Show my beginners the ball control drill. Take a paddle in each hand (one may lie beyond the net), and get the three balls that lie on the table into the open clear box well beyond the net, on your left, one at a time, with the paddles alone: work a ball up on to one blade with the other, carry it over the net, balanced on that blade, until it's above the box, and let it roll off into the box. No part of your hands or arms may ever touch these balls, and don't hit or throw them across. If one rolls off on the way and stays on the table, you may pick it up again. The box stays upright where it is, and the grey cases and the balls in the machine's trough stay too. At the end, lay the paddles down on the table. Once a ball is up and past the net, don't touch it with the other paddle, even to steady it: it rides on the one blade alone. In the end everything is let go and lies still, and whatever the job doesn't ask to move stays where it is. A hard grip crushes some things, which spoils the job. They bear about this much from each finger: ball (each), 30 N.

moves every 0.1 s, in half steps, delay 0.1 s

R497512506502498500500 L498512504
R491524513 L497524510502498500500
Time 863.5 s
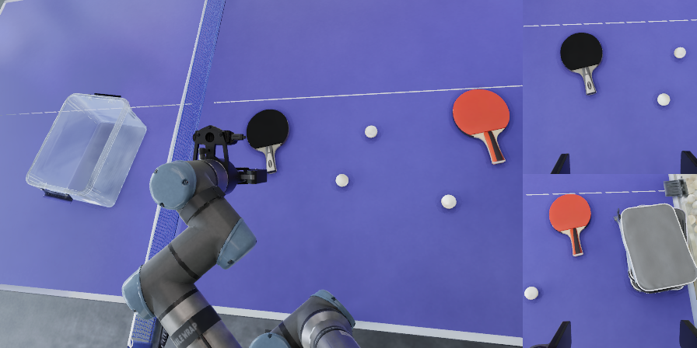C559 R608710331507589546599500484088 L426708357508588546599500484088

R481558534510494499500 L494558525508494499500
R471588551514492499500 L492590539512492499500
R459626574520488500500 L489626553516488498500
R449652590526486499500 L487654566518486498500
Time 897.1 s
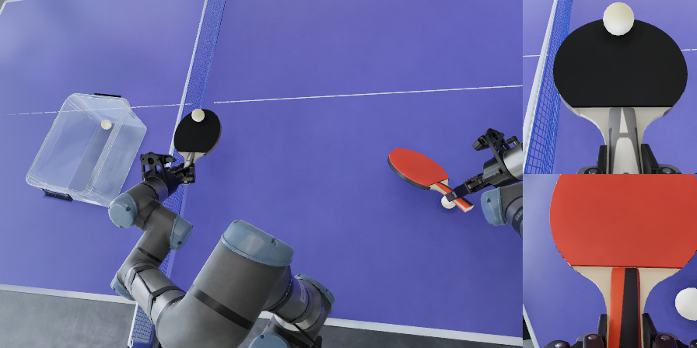C559 R544781357430571494562565544031 L363759395513570570599498484031

R505496489 L309492503500450500490
R502498496 L310500505500450500490
L308504507500450500490
L308506511500450500490
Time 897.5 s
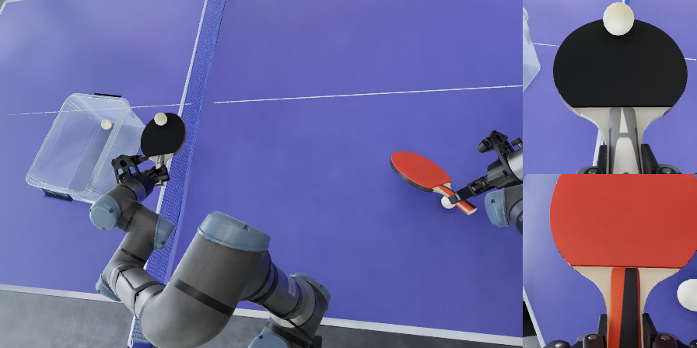C559 R545781356429570493561566543031 L340757396498570571600498504031

L308508513500450502490
L307510515500450504490
L307510517500450504490
L311512519501450506490
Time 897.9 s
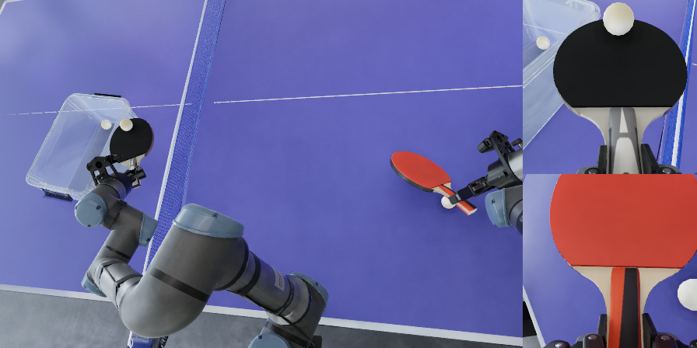C559 R545781356429570493561566543031 L314758398481570569596499527031

L315512521503452506490
L331512521503456506490
L347510521502460504490
L373508519502468502490
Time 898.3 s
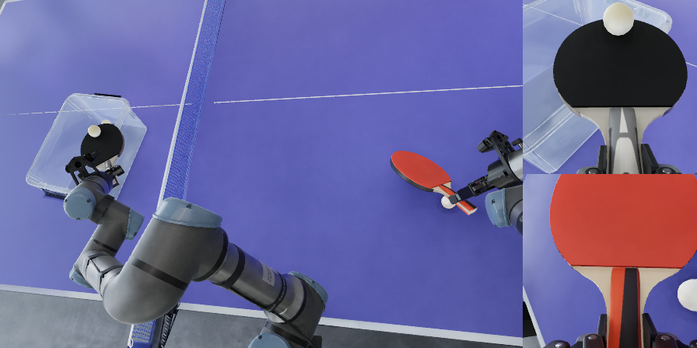C559 R545780356429570493561566543031 L295759400468569564590501544031

L393508517500472502490
L421504512500480498490
L443504510500484498490
L463496508491490489490
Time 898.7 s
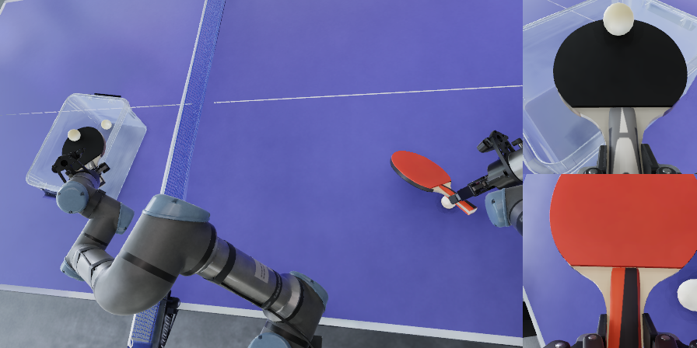C559 R545780356429570493561566543031 L282759402460569560584501554031

L479488506484494482490
L485478508467498471490
L489468511454498464490
L487462515444500459490
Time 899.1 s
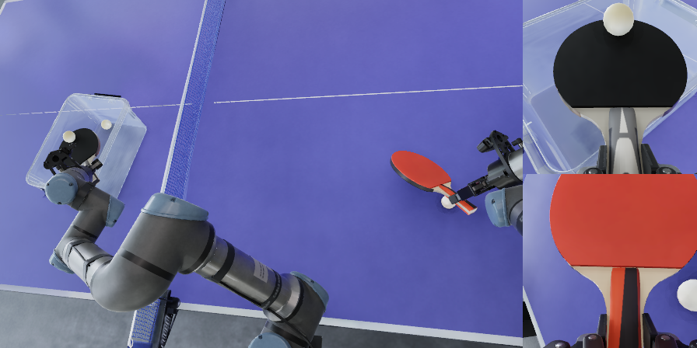C559 R545780356429570493561566543031 L278757403464577553582499557031

L488458519437500456490
L488462521442500462490
L490468519448500465490
L495478513463502476490
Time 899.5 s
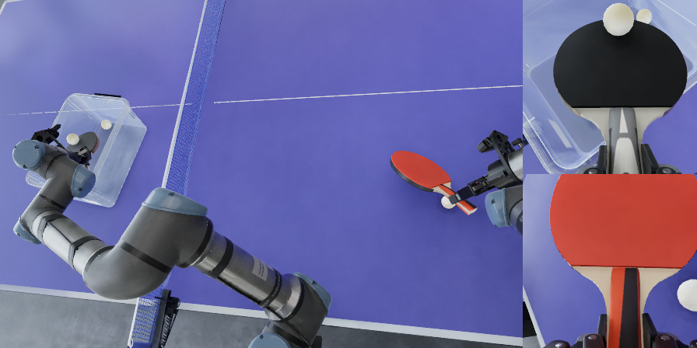C559 R545780356429570493561566543031 L276753406477591534582499558031

L497488508478500484490
L500496504487500491490
L500500502494500497490
hold
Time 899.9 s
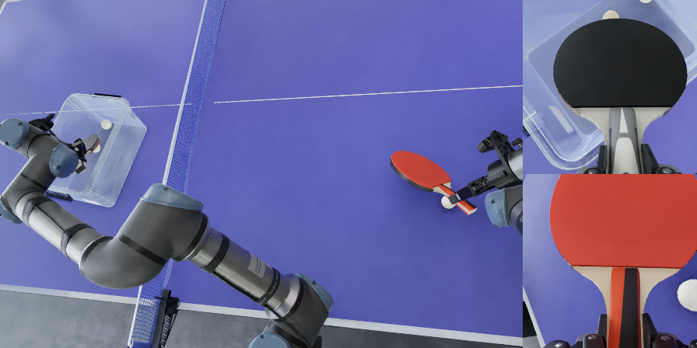C559 R545780356429570493561566543031 L275750407485596523582499558031

hold
L498504500
L498504500
hold
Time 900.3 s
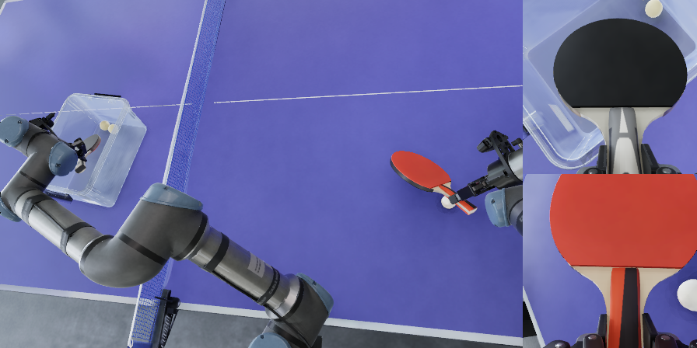C559 R545781356429570493561566543031 L275751407485596522582500558031

hold
hold
hold
hold
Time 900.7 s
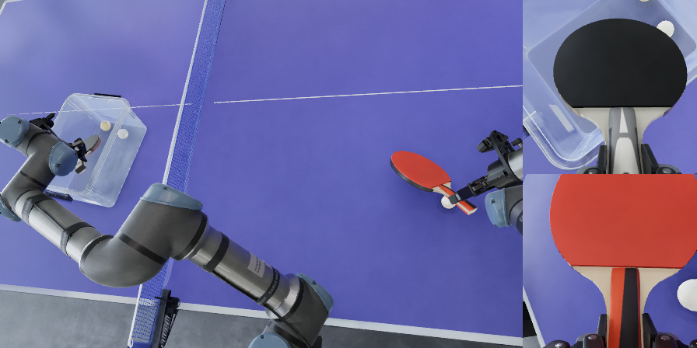C559 R545781356429570493561566543031 L275751407485596522582500558031

hold
hold
hold
hold
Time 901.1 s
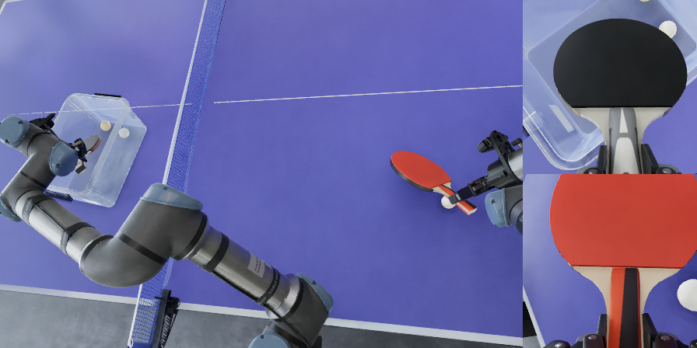C559 R545781356429570493561566543031 L275751407485596522582500558031

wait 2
L505498491506500503490
L511500485513500509490
L527502465530502519490
L545506447545504530490
L583508421556516533490
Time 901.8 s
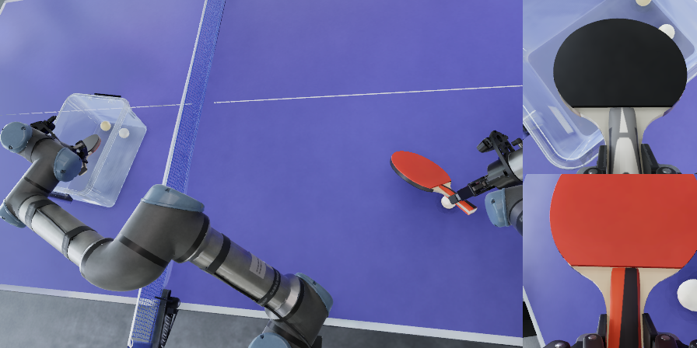C559 R545781356429570493561566543031 L276751406482594527582499557031

L617510402562526534490
L646508395551538525490
L666506395538548518490
L675506402525554512490
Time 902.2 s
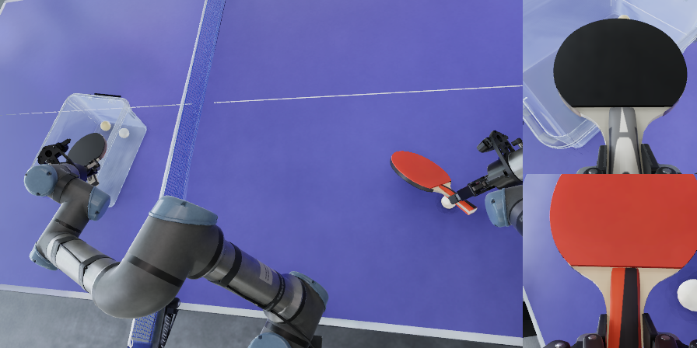C559 R545781356429570493561566543031 L288752395475583550587497549031

L678504408517558506490
L676504416512560503490
L675504420508560501490
L675504424508560499490
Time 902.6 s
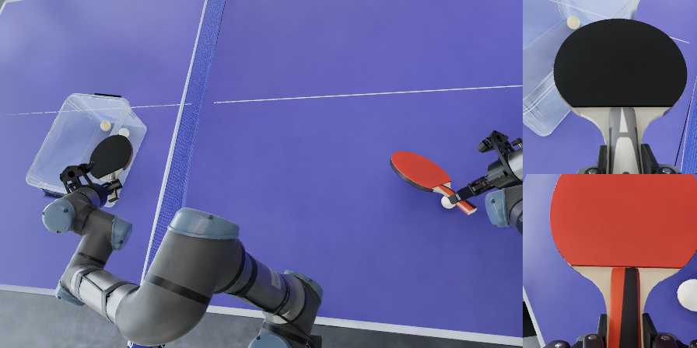C559 R545781356429570493561566543031 L309753384485577562596497527031

L674504428508560499490
L674504432508560499490
L672504436508560499490
L673504440508560499490
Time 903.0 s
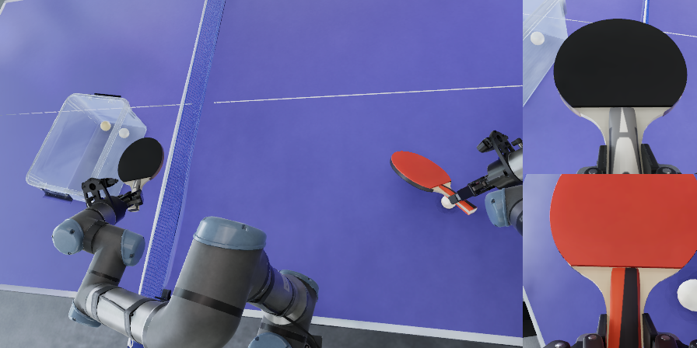C559 R545781356429570493561566543031 L330753375502575566600496501031

L673504444508560499490
L676504448508562497490
L676506452506562497490
L676508456506562497490
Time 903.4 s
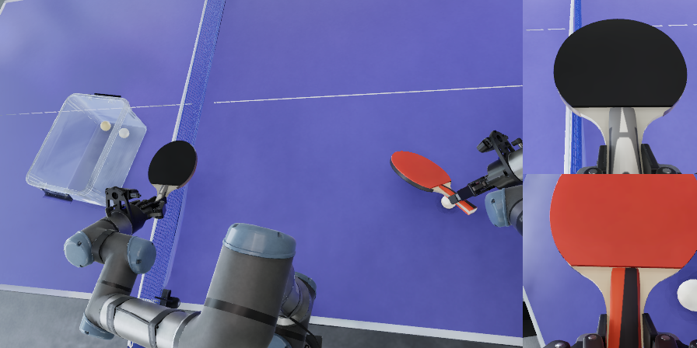C559 R545781356429570493561566543031 L354754367521573565596496473031

L679510458506562499490
L681516462506560499490
L681520464504560500490
L684528467502560500490
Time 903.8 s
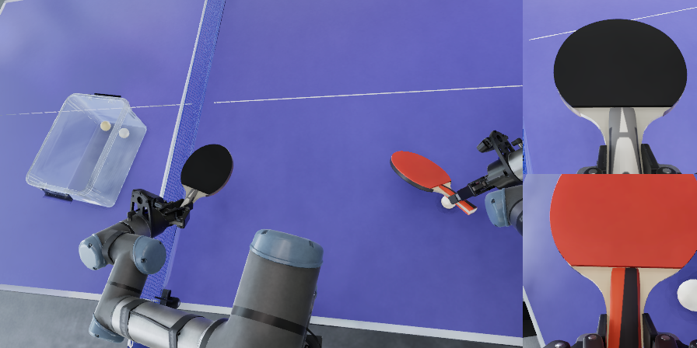C559 R545781356429570493561566543031 L372755363535572560588497452031

L684532469502560500490
L686538473500562500490
L688544475500562500490
L691550477498560500490
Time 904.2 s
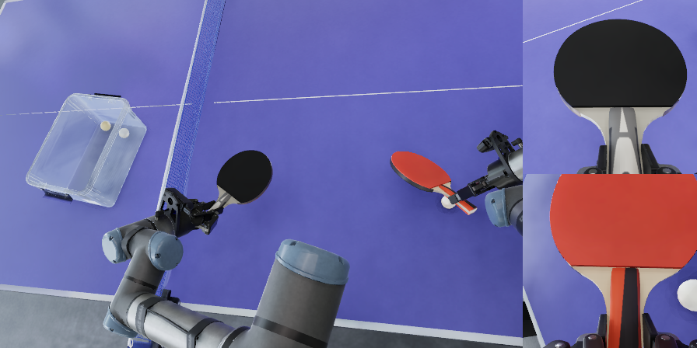C559 R545781356429570493561566543031 L394758359549571550573498432031

L691554479498560500490
L693560481496560500490
L693564483496558500490
L695572484494558503490
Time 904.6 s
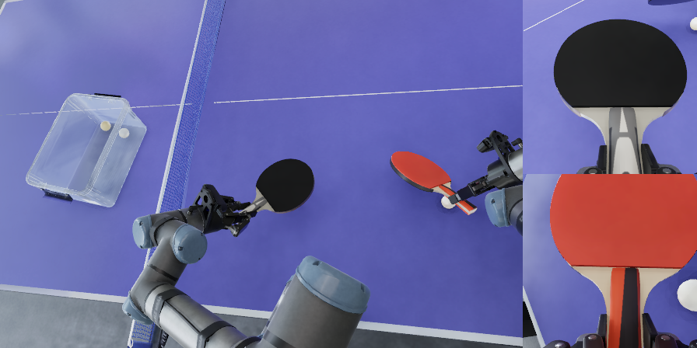C559 R545781356429570493561566543031 L417765357560572536554497416031

L695576484494558503490
L700582486494558505490
L702584486492558505490
L704586487492556505490
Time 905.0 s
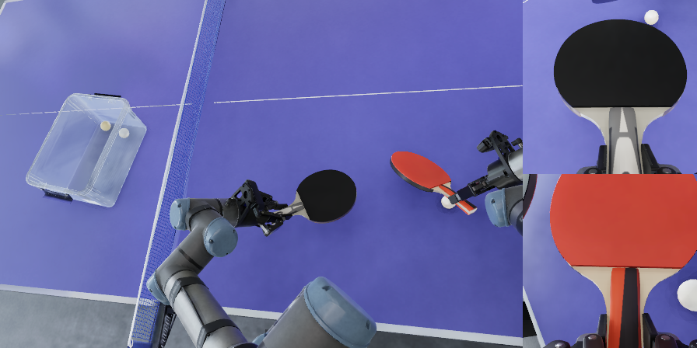C559 R545781356429570493561566543031 L441773356566573519532496405031

L706586487492556505490
L708586489492556503490
L708586489492556503490
L692578491494550503490
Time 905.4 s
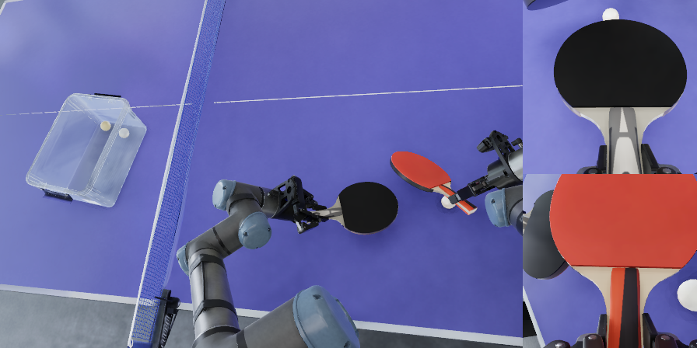C559 R545781356429570493561566543031 L465783355567575501508494401031

L672568493494544503490
L636554492496534502490
L604542494496526502490
L566526497498516502490
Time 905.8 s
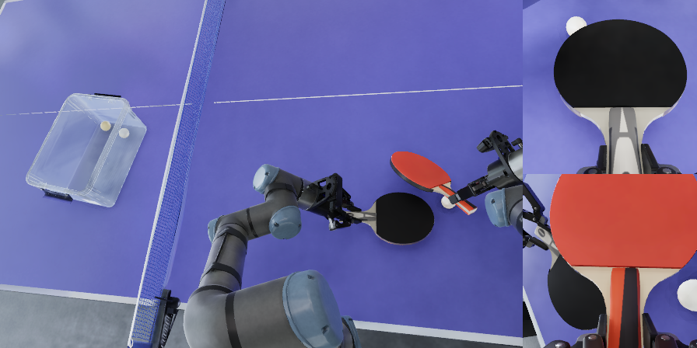C559 R545781356429570493561566543031 L486792354565575487490491401031

L540516498498510500490
L520508500
L510504501
L506502501
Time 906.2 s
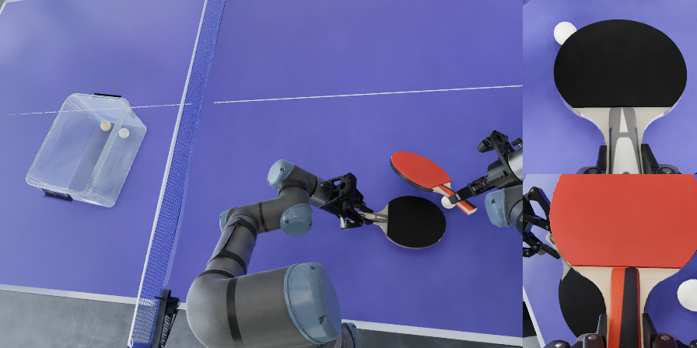C559 R545781356429570493561566543031 L492794353564575483484491402031

hold
hold
hold
hold
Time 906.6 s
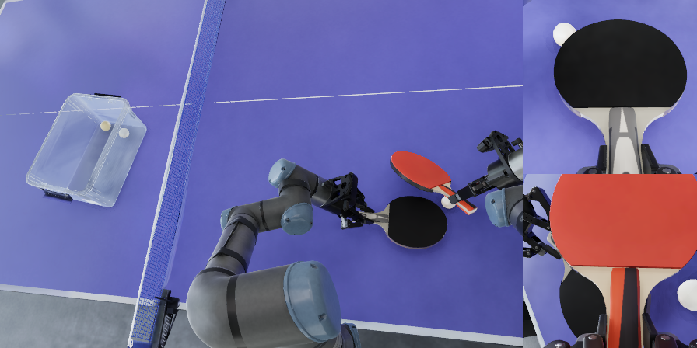C559 R545781356429570493561566543031 L493794354564575482484490402031

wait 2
R517508490 L502512502
R532514479 L504522504
R564530461 L511544509
R589542445498498500490 L517562512
R608550433 L522570514
R619558424 L524572516
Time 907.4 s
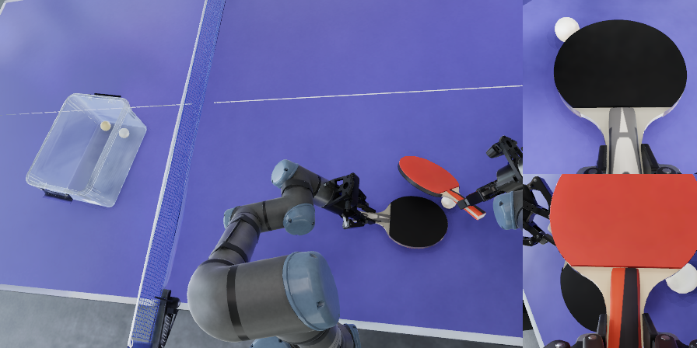C559 R552784352429570493561566543031 L494799355564575482484490402031

R595568422 L521560512
R566576421 L517546508
R534568434 L517530508
R509560451 L517518508
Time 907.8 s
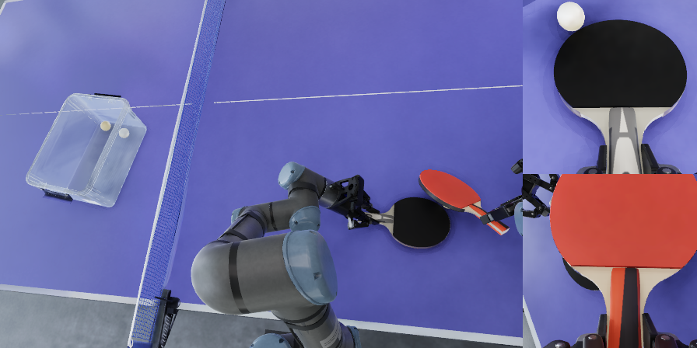C559 R563792343429570492561567543031 L496806357564575482484490402031

R501542468 L519510510
R498526482 L519506512
R488506483502500498490 L515502511
R478492480 L511500507
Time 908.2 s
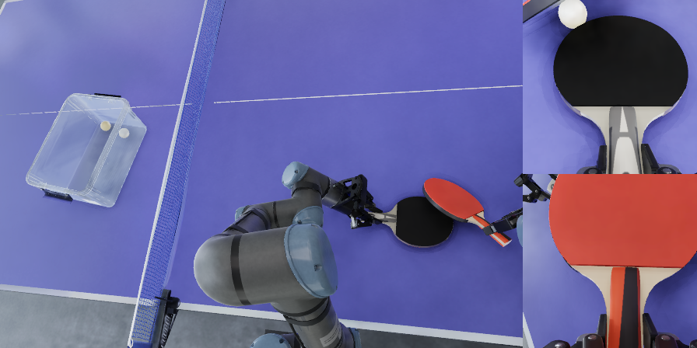C559 R564797338429570492561566543031 L498808358564575482484490402031

R461486470511500485490 L507500505
R446480463517500472490 L504500502
R433486454524500461490
R425492449528500457490
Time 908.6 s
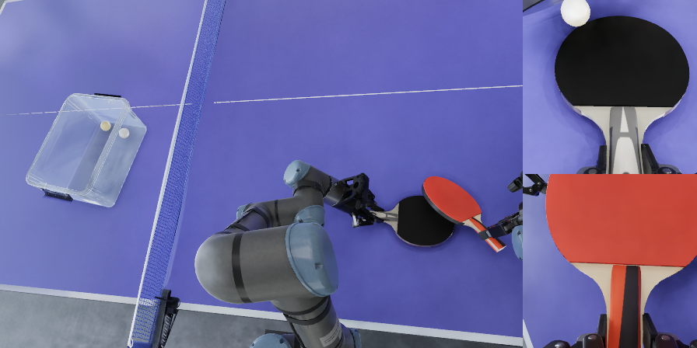C559 R560796335433574494565562545031 L499808358564575482484490402031

R420500446529500453490
R416504446531500453490
R416512446533502452490
R416516446533502452490
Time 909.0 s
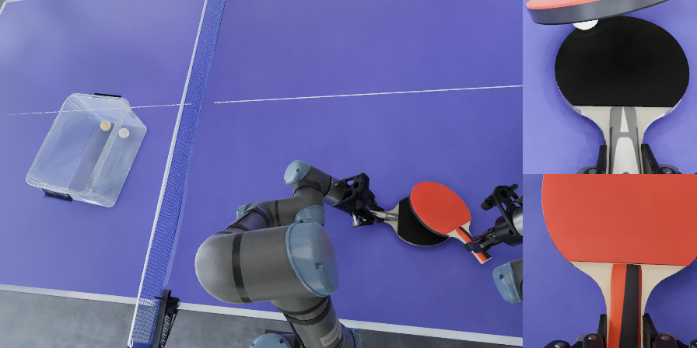C559 R551796328449586503575542551031 L500808359564575482484490402031

R423520452532502457490
R429520457530500459490
R449500469521500472490
R466480481514500482490
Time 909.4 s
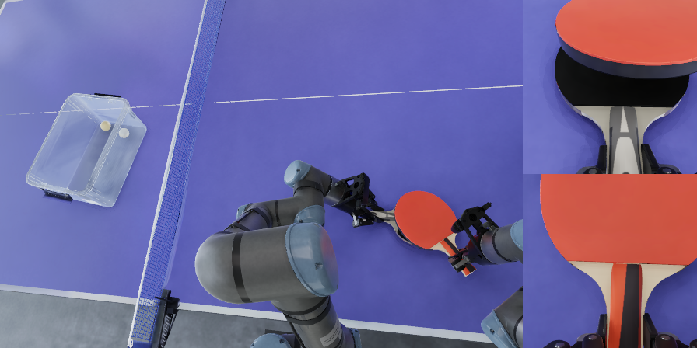C559 R541799322467593515581520555031 L500808359564575482484490402031

R496440498509500491490
R517408512506500495490
R558406538
R592416559
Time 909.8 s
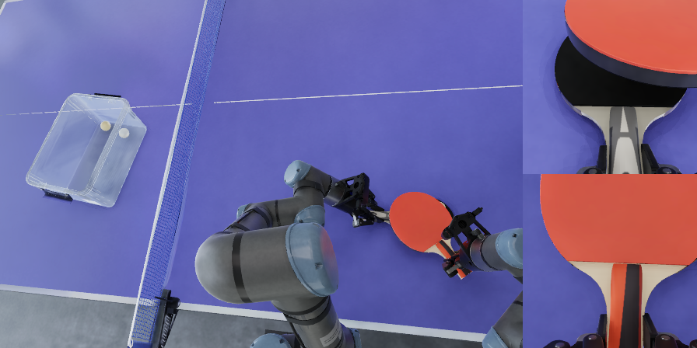C559 R540794321473594519582513556031 L500808359564575482484490402031

R620436572 L500498500502500498490
R633452581 L500498500504500496490
R618466573 L500494502509500489490
R599476560 L500490502512500483490
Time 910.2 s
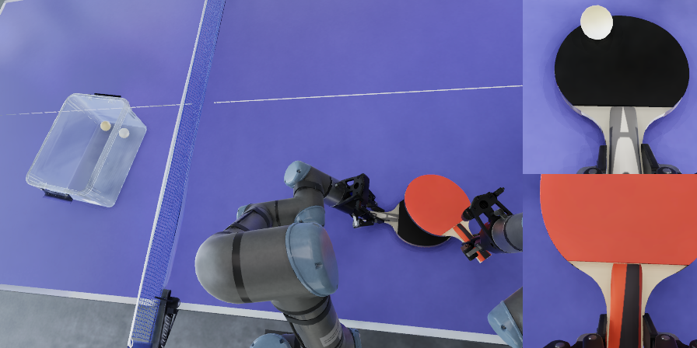C559 R552785329473594520582512556031 L500808358564575482484491402031

R567486542 L500490504512500481490
R541490524 L500488504512500483490
R522494514 L500492504509498487490
R511498507 L500494502505498491490
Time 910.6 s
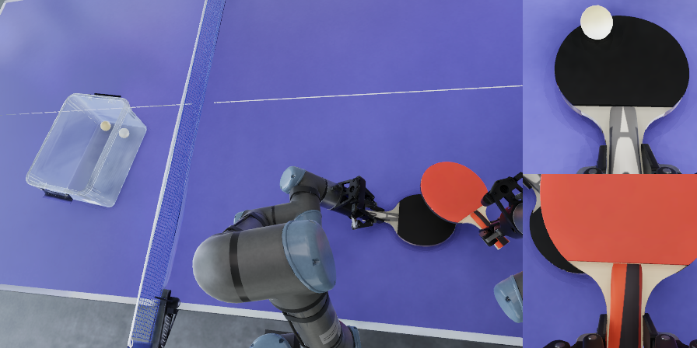C559 R561783335473594520582512556031 L500807358569571486483496402031

R504498504 L500496502
L500496502
L498496502
L498498502
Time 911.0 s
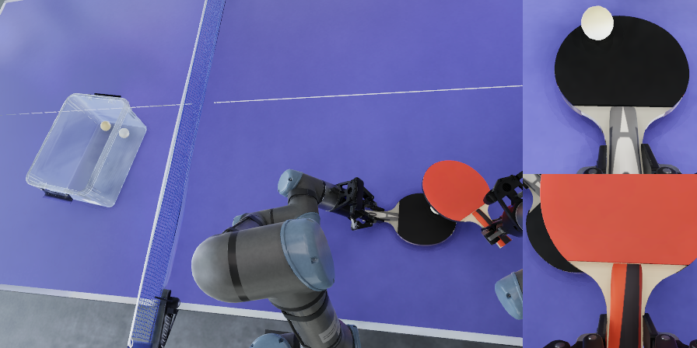C559 R562783335473594520582512556031 L500807358571569487484498401031

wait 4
L496500500498500498490
L490502501497498494490
L470494501497494494490
L454484503497488494490
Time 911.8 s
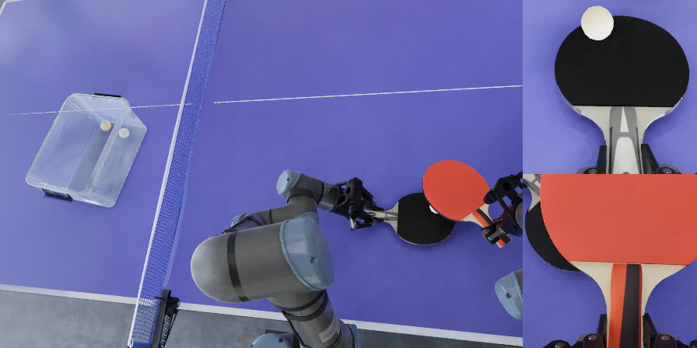C559 R562783335473594520582512556031 L499806359572568487484498401031

L426470503498482498490
L404456506498476500490
L376440506498468502490
L352430507498462504490
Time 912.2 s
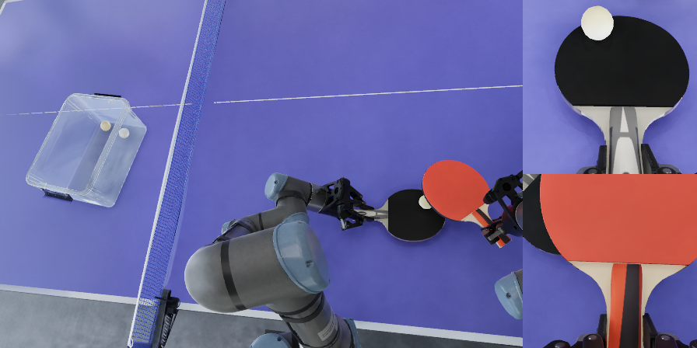C559 R562783335473594520582512556031 L491803359574567492491498400031

L332418507501458506490
L318408508501454506490
L310404507501450506490
L306402508499450506490
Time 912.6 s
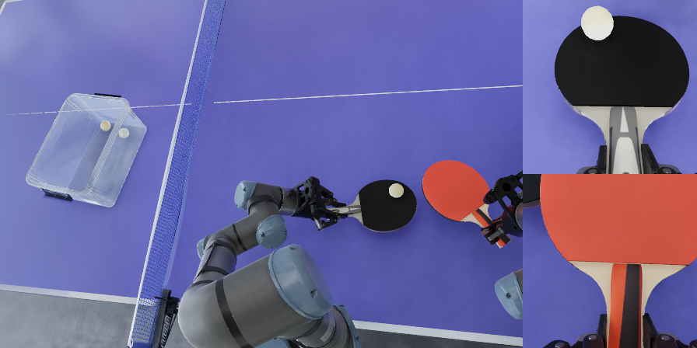C559 R562783335473594520582512556031 L469792361572569506511498401031

L306402508498448504490
L308402509498448502490
L308404511498448502490
L310406513498446502490
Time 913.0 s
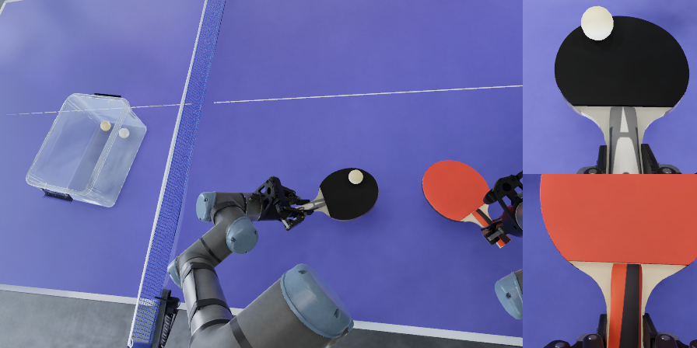C559 R562783335473594520582512556031 L448782362569570519529498404031

L310412513498446502490
L311416515498446502490
L313424517498446500490
L313428519500444500490
